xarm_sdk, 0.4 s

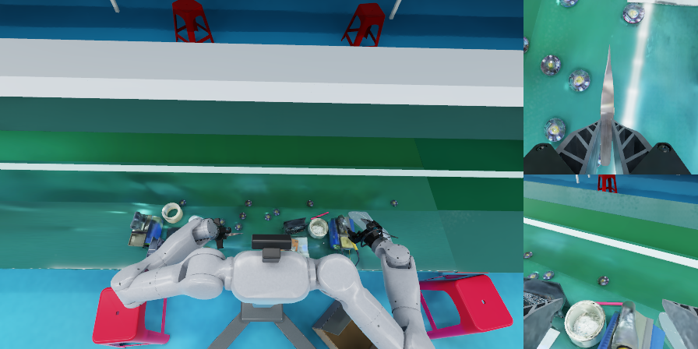R 257 -397 297, 76 32 -57, 38 -92 -1, 82. L 245 199 127, 20 -30 -93, -97 -19 -14, 9. Camera -119 41 1436, 48 -2 -88, 0 -100 2
right.set_servo_cartesian([256.8, -397.2, 296.7, -179.2, -55.3, 21.9])
right.set_gripper_position(844)
left.set_servo_cartesian([245.3, 198.6, 127.1, -171.3, -19.1, -81.7])
left.set_gripper_position(91)

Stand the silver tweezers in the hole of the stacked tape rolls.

left.set_servo_cartesian([281.4, 236.2, 139.7, -168.5, -12.0, -87.4])
left.set_gripper_position(0)
